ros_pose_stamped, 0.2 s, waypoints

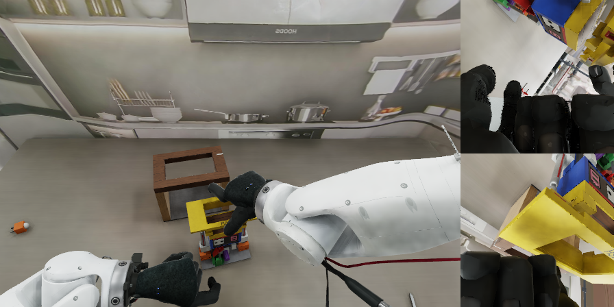R 436 -9 194, -6 33 -94, -95 -30 -4, 68, tips -45 -105 182, -39 -196 184, -15 -132 119, 0 -126 108, 13 -127 98. L 295 46 123, 17 -39 -91, 17 -89 41, 19, tips -7 141 187, -8 169 181, -9 142 118, 2 139 106, 16 129 87. Camera 96 -6 694, 72 1 -69, 3 -100 1
right_pose: {position: {x: 0.4358, y: -0.0086, z: 0.1937}, orientation: {x: -0.797, y: 0.579, z: 0.124, w: 0.117}}
right_gripper: {position: 0.0682}
right_thumb: {thumb_x: -0.0448, thumb_y: -0.1054, thumb_z: 0.1824}
right_index: {index_x: -0.0391, index_y: -0.1958, index_z: 0.1836}
right_middle: {middle_x: -0.0148, middle_y: -0.1320, middle_z: 0.1189}
right_ring: {ring_x: -0.0002, ring_y: -0.1265, ring_z: 0.1075}
right_little: {little_x: 0.0125, little_y: -0.1275, little_z: 0.0980}
left_pose: {position: {x: 0.2951, y: 0.0459, z: 0.1232}, orientation: {x: 0.971, y: 0.102, z: 0.066, w: 0.205}}
left_gripper: {position: 0.0191}
left_thumb: {thumb_x: -0.0072, thumb_y: 0.1412, thumb_z: 0.1866}
left_index: {index_x: -0.0080, index_y: 0.1694, index_z: 0.1811}
left_middle: {middle_x: -0.0092, middle_y: 0.1419, middle_z: 0.1179}
left_ring: {ring_x: 0.0019, ring_y: 0.1391, ring_z: 0.1060}
left_little: {little_x: 0.0162, little_y: 0.1291, little_z: 0.0869}

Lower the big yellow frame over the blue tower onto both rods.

right_pose: {position: {x: 0.4315, y: -0.0084, z: 0.1799}, orientation: {x: -0.798, y: 0.578, z: 0.125, w: 0.112}}
right_gripper: {position: 0.0631}
right_thumb: {thumb_x: -0.0447, thumb_y: -0.1056, thumb_z: 0.1823}
right_index: {index_x: -0.0391, index_y: -0.1959, index_z: 0.1835}
right_little: {little_x: 0.0126, little_y: -0.1275, little_z: 0.0981}
left_pose: {position: {x: 0.2951, y: 0.0459, z: 0.1232}, orientation: {x: 0.970, y: 0.103, z: 0.070, w: 0.207}}
left_gripper: {position: 0.0182}
left_thumb: {thumb_x: -0.0071, thumb_y: 0.1411, thumb_z: 0.1867}
